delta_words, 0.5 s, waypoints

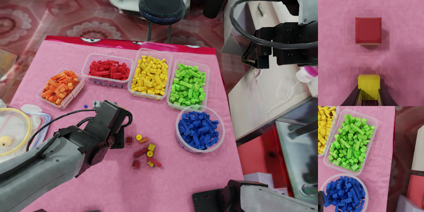R 256 247 253, -6 88 48, 99 0 13, 98. L -109 546 166, -2 91 42, 100 -1 6, 17. Camera 560, 8 89 45, 100 -9 0

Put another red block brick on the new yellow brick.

R right 0 tipaway 0 L right 6 up 22 away 12 tipaway 3 tipright 1 open 18
